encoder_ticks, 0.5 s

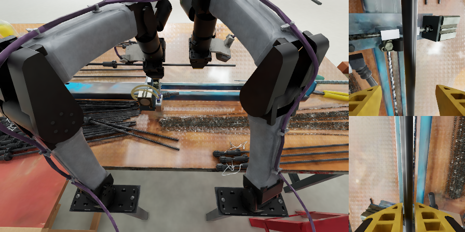R joints 25 117 129 -86 7 114, 399 -66 227, 29 0 -96, -96 -1 -29, 8. L joints -25 100 98 -59 -11 -112, 398 76 221, 52 -3 -85, 85 -1 52, 57. Camera -82 1 551, 60 2 -80, 2 -100 -1
2336,3383,3512,1066,2130,3342,8,1760,3181,3160,1378,1919,779,57

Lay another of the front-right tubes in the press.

2338,3386,3519,1066,2130,3347,0,1768,3193,3163,1370,1908,781,57
